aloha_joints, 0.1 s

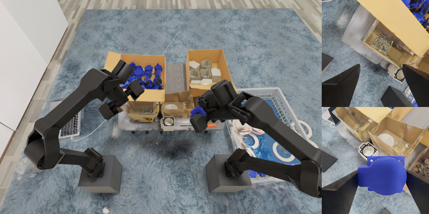R joints 43 52 58 -58 -4 3, 169 -137 209, 40 47 -78, 68 -73 -10, 59. L joints -36 74 77 -74 -2 -71, 220 158 205, 29 -16 -94, 54 -79 30, 63. Camera -197 15 822, 55 0 -84, 0 -100 0
[-0.627, 1.295, 1.352, -1.295, -0.038, -1.245, 0.73, 0.743, 0.909, 1.014, -1.012, -0.077, 0.055, 0.68]

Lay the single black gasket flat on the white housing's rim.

[-0.589, 1.257, 1.335, -1.296, -0.053, -1.140, 0.72, 0.769, 0.969, 1.049, -1.035, -0.068, 0.136, 0.56]
